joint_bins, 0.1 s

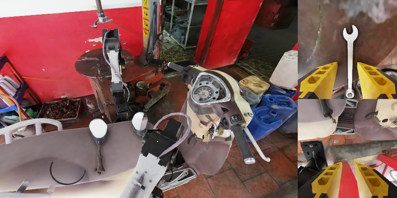R joints 41 44 49 -80 8 -51, 116 -238 150, 29 7 -95, 95 2 30, 28. L joints 79 112 72 -35 -1 -1, 69 712 14, 2 26 -96, 99 -16 -2, 44. Camera -31 -416 718, 22 68 -70, 95 -31 0

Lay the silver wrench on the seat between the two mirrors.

128 128 128 128 128 128 76 127 129 126 131 127 127 81
